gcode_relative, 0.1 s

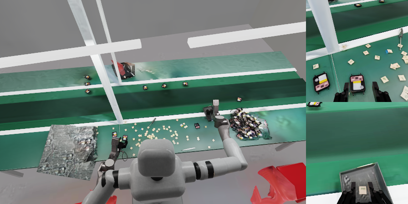R 560 -527 31, 77 -8 -63, -10 -99 -1, 24. L 352 231 57, 85 -31 -42, -34 -94 0, 46. Camera -179 17 1318, 57 -3 -82, -9 -100 -2

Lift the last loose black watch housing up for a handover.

T1 G91 G1 X-9.7 Y8.4 Z9.2 A-0.2 B-0.5 C0.7 S51.9
T2 G91 G1 X0.0 Y0.0 Z0.0 A0.0 B0.0 C0.0 S45.8
